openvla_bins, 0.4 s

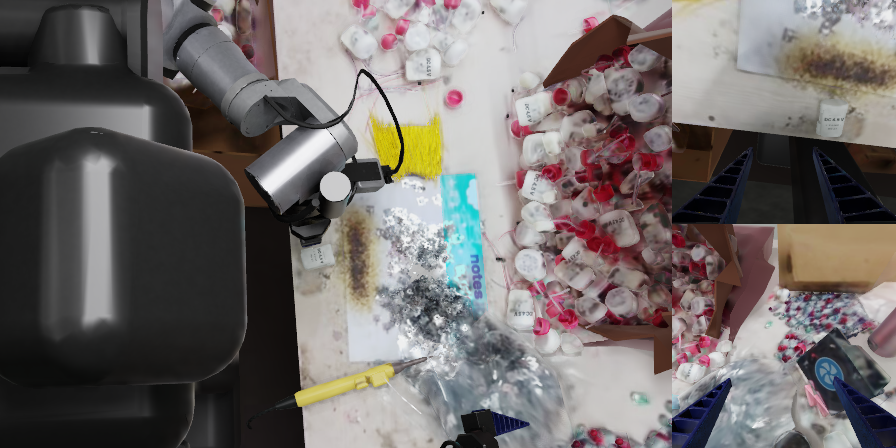R 248 305 1047, 82 -6 57, 21 96 -19, 103. L -49 -18 1218, 0 19 98, 23 96 -19, 61. Camera 1261, 0 -19 -98

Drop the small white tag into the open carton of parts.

128 128 128 128 128 128 255 139 151 129 128 128 127 152
